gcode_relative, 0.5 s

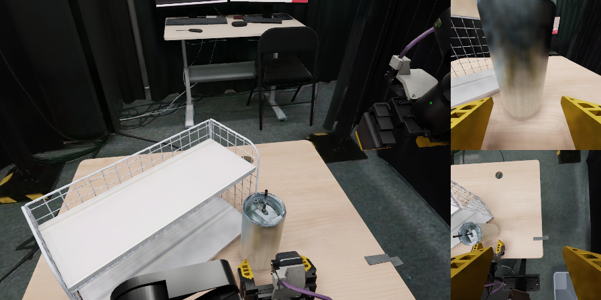R 276 -327 316, 48 1 -88, -2 -100 -2, 93. L 240 -125 58, 100 0 -5, 0 -100 -1, 93. Camera -72 11 595, 79 -11 -60, -14 -99 -1

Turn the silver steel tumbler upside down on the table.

T2 G91 G1 X19.9 Y0.2 Z-2.5 A0.2 B0.0 C2.3 S93.0
